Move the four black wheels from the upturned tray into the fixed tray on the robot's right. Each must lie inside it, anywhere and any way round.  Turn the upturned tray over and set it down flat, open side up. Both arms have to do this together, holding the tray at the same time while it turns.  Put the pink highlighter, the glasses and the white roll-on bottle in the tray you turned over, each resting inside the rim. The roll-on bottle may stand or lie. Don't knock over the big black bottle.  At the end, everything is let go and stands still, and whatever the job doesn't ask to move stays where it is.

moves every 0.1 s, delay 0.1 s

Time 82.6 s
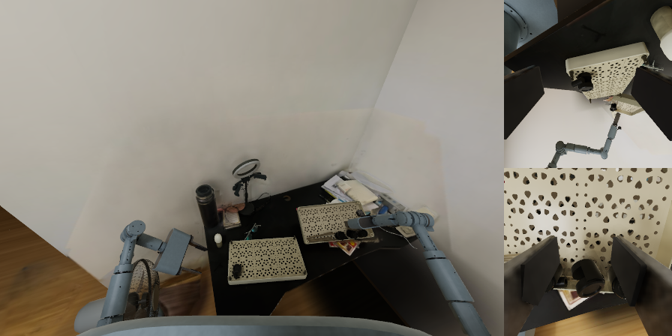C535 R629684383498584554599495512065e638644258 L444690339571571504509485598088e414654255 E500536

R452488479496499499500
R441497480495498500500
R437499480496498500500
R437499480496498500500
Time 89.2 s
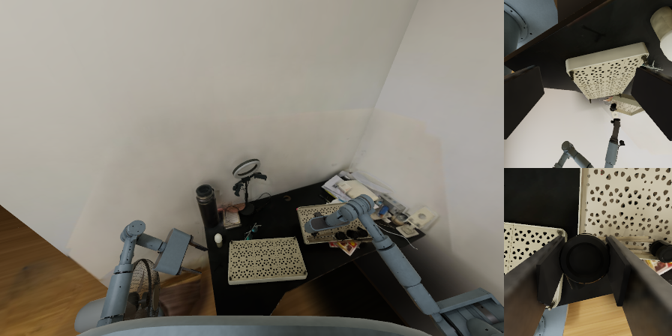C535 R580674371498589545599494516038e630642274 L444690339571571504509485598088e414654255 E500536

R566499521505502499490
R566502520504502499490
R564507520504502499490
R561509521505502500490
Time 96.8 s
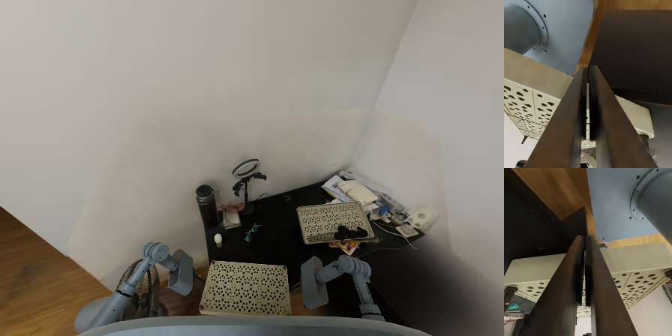C535 R542716318455589503481494402001e583656229 L443715325545589496470519593001e388656243 E500536

R513488498497506505500 L487489499497495496500
R514477497493512508500 L487478498494491493500
R508468496487521513540 L492467497488484488540
R499461494482528519540 L500459495483478483540
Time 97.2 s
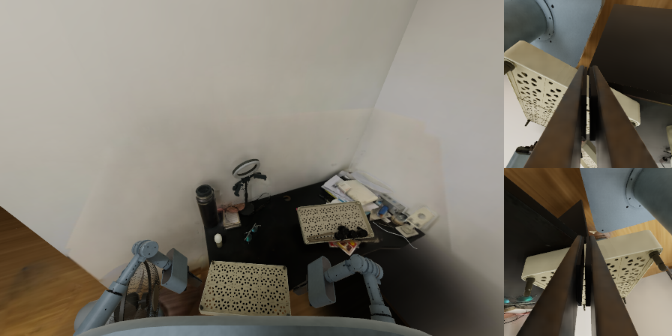C535 R547706316444583503465479409018e581655228 L439706324556582494460534585019e388655242 E500536

R497470494479528521540 L501469494481477483540
R496481494477526521523 L502480493480479482522e530503496
R496495493474524521507 L502495493478481482507e532503500
R496507493473522521500 L504506494476481482500
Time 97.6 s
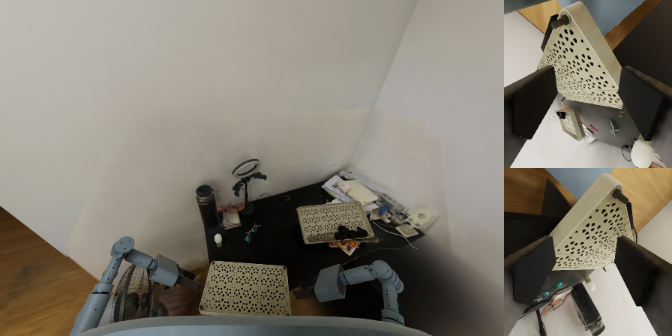C535 R545697313422562505447437444061e574653229 L440697320579561493451569554062e395656242 E500536

R496521493471520521500e501500505 L503521493474484482500
R496532493470518521500e510502508 L502534492474486482500
R494537495474513518500 L505536495477489486500e511498520
R491537498478509515500 L509535497481493489500e510497525
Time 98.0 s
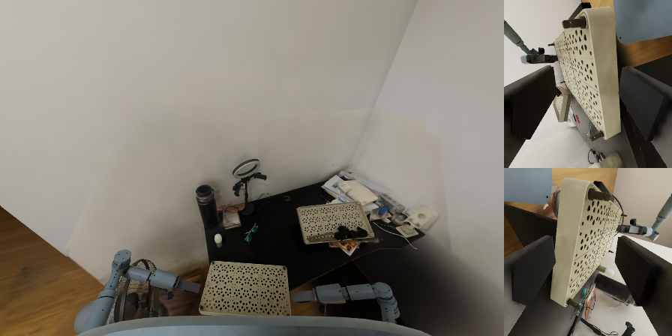C535 R542709309407537506462408491061e573653233 L441710317592538492463592512062e401656245 E500535

R485522502488505508500 L517520503491496493500
R479509505497501502500 L522509503
R482504505 L519504503
R487502504e501501497 L514502502
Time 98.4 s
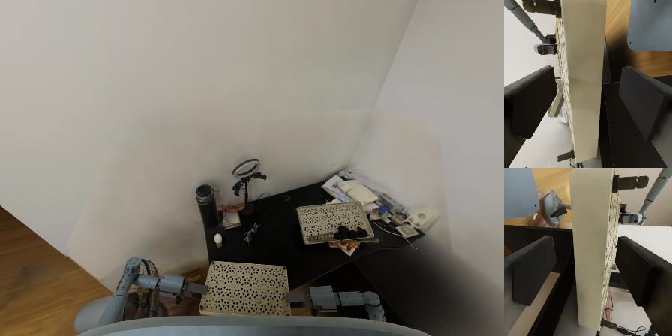C535 R535716311405531506469405503061e573653237 L450715318595530493470595503062e405655250 E500535

R493501502501500500460e503501495 L507501501500500500460e510499503
R498501499500500500460 L502500500499500500460e507499503
R500501500500500500460 L501499501500500500460
R500500500500500500465 L500500500500500500466
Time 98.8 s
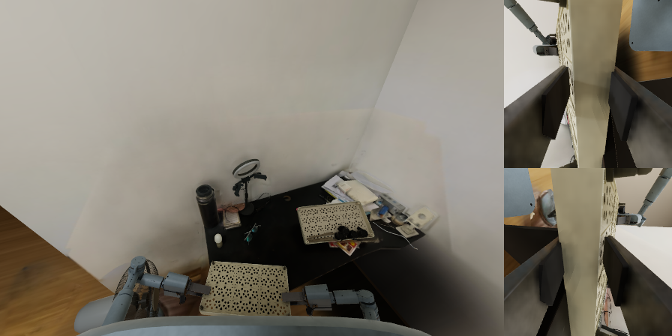C535 R532716312405531506469405502035e573653237 L451715318595530492470595503035e407655251 E500535

R500500500500500500465 L500500500500500500466
R500500499500500500465 L500500500500500500466
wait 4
R500499501500500500506 L500499500500500500506
R500497501 L500497499
R500493502501499500500 L500493498502499500500
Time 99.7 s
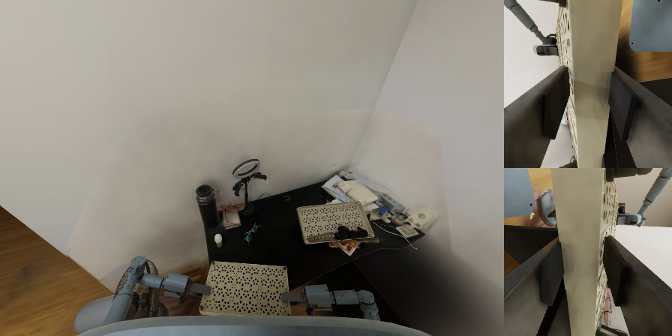C535 R533715312405531506470405502035e573653236 L451715318595530492470595502035e408655251 E500535

R500490502503499499500 L500490499503498500500
R500487503508499499500e503501490 L500488498508498500500
R500486503513499500500e504501487 L500486498513498499500
R501485502515498500500 L500484497516498499500e513501481
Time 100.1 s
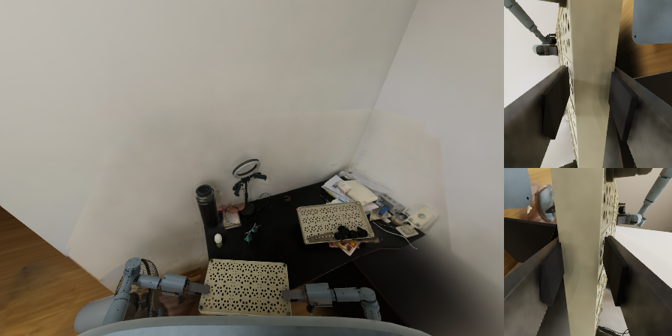C535 R532710313405531508469406490036e573653234 L451709317595531498470594513035e411656245 E500536

R500483503516497499500 L500483496517498499500e512500479
R500481504518497501500 L501481497519498498500
R500480503520497503500 L500481496520499497500
R500481504521496504500e510502495 L500481496521499496500
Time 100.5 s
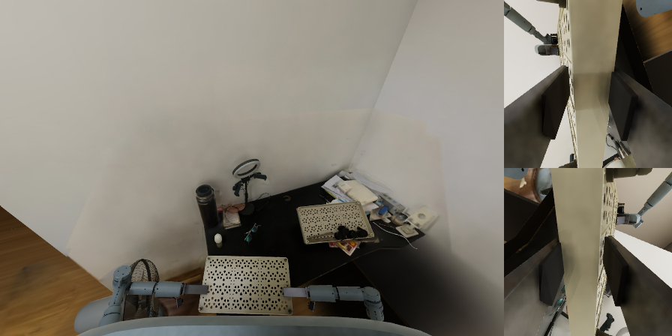C535 R533702315404526512471412462035e574653231 L451701317596526509472588539035e414656236 E500536

R500481505522495504500e513503499 L501480496522500495500e491500478
R500482505523493505500 L501482497523501495500e485501481
R500482507524493506500 L500484496525502496500
R501484510525492506500 L500485499526503496500
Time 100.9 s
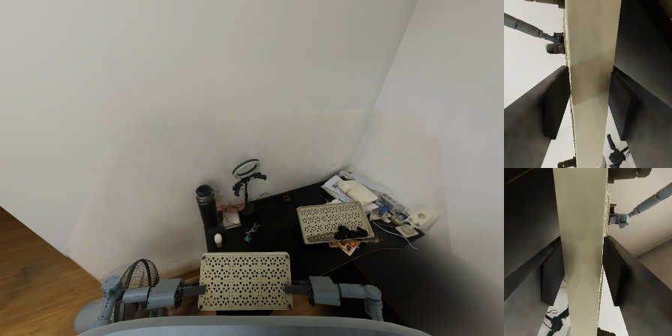C535 R533695317402516511481427434034e578654233 L451694316597516516477572565034e412656230 E500536

R501486511525490506500 L501486502526504496500
R502489514526489507500 L502489504526505496500e481502509
R503491515526489506506 L502491505527507497500e478502513
R502494515526488505500 L502495505528508499506
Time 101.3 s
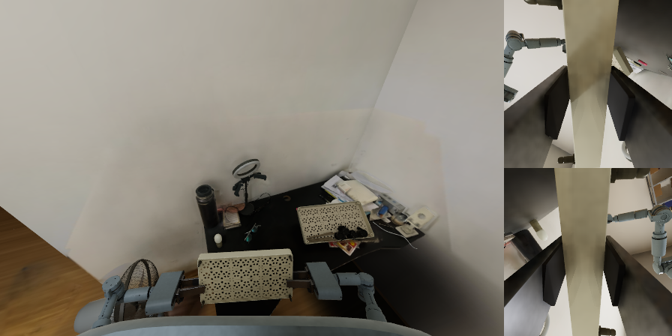C535 R534689322400504500499459409032e585655246 L452689316599503513487541590032e408656232 E500535

R503497516527487505500 L502497509528508500500
R503497517527487504506 L502498510527509501500
R503497517527487503500 L502498510528509503506
R504497518528487502500 L503498511528510504500
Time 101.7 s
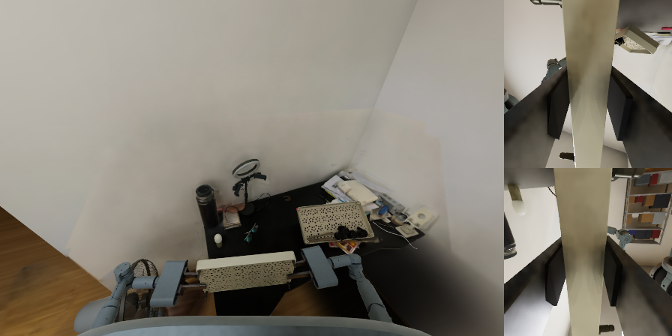C535 R534688328402501480520502402030e593651266 L454687320600500500500498600030e401656243 E500535

R504498517528487501500 L503498512528511505500
R504498518528488500500 L502499514527510507500
R504498518527489498506 L502499515527509508500
R504498516527490497500 L502498515526509509500
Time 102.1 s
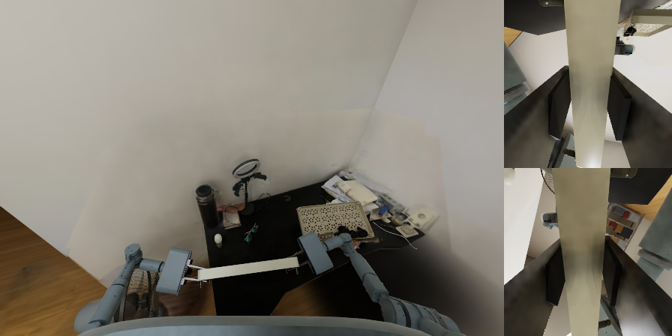C535 R535687334407512464538542418029e598644283 L455687324598512487517458589029e397655253 E500535

R504499516527491497500 L502499515525509510506
R503502516526492496500 L502501515525508510500
R503503515526494496500 L502503515524507510500
R503507514525495496500 L502508514523506510500
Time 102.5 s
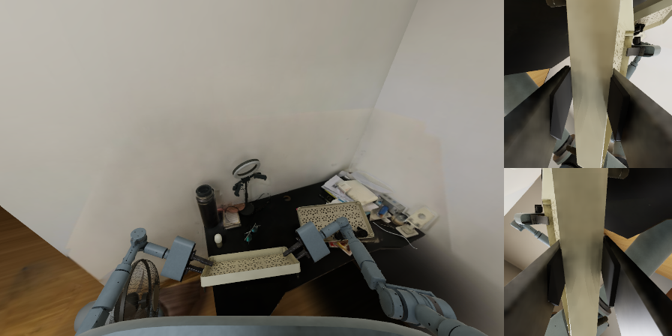C535 R537688343414536463551571451028e599642287 L456688332592535484538429560028e395654258 E500535

R503512513523495495500 L502511513522505510500
R503516512522496496506 L501515512521503509500
R503518512522497496500 L501518512520503509506
R502520510519498497500 L502520509518502508500
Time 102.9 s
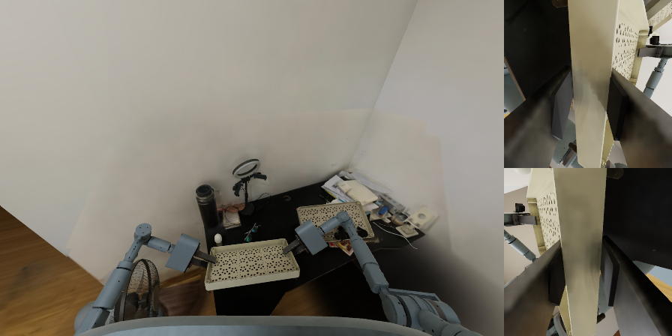C535 R538693348419551472557579479027e599644283 L456693338586550492550420535027e394654257 E500536

R502521508518499498500 L501521508517501507500
R502522506516500498500 L501523505515501506500
R501523505514500499506 L501522505514501504500
R501522502509500500500 L500521502509500502506
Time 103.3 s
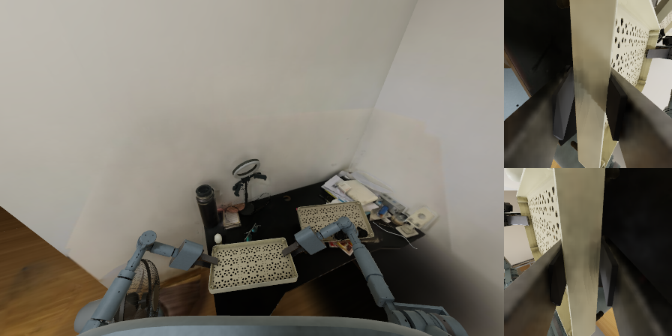C535 R539704352421560488560580504026e600647276 L456703342580560507559420510026e395655250 E500536

R501520500505500500500 L500520500505500501500
R500517500 L500517500
R500514499 L500515500
R500510500 L500510500
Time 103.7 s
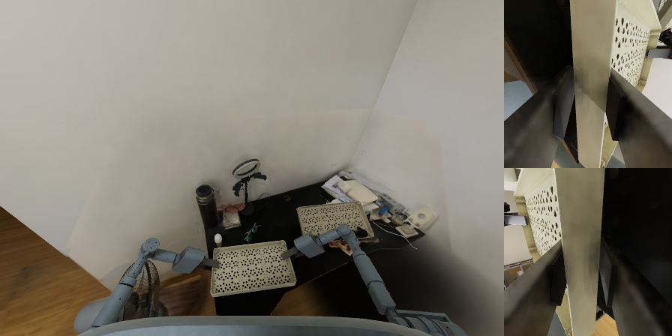C535 R539711352421561490560580507025e600649274 L456710342579560509560420507026e395656248 E500535

R500506500 L500506499
R500502500 L500503499
hold
hold
